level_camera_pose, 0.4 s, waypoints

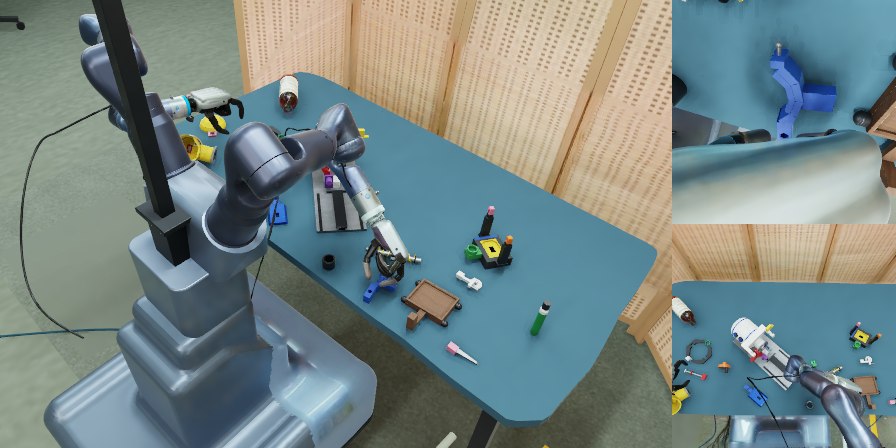R 106 951 812, -34 89 -30, 86 17 -47, 24, tips -10 93 117, -27 113 147, -30 77 98, -43 78 81, -58 81 72. L -282 866 1321, 58 82 -5, 57 -35 75, 57, tips -2 84 128, 14 128 150, 17 78 90, 32 83 76, 51 85 69. Camera 994, 1 69 72, 100 -1 0
R526738453466589470586517453024t500500500i500500500m500500500r500500500l500500500 L429717580558582495557465575057t500500500i500500500m500500500r500500500l500500500

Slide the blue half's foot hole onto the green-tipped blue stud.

R524744450466589470587517453029t500500499 L430716580558582495557465575060
